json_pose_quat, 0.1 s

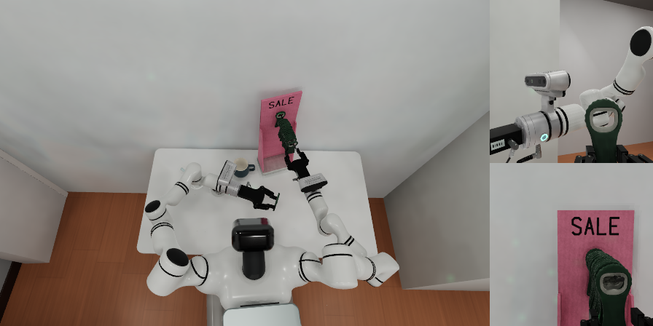R 458 -185 376, 96 26 -11, 26 -96 2, 44. L 245 -86 393, -38 -92 0, -92 38 3, 29. Camera -107 21 1411, 46 0 -89, -3 -100 -1
{"right": {"position": [0.458, -0.185, 0.376], "rotation": [0.080, -0.736, -0.106, -0.664], "gripper": 0.044}, "left": {"position": [0.245, -0.086, 0.393], "rotation": [0.592, 0.403, -0.583, 0.384], "gripper": 0.029}}

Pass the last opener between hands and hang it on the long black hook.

{"right": {"position": [0.422, -0.178, 0.371], "rotation": [0.123, -0.728, -0.145, -0.659], "gripper": 0.052}, "left": {"position": [0.245, -0.087, 0.394], "rotation": [0.592, 0.402, -0.583, 0.384], "gripper": 0.000}}
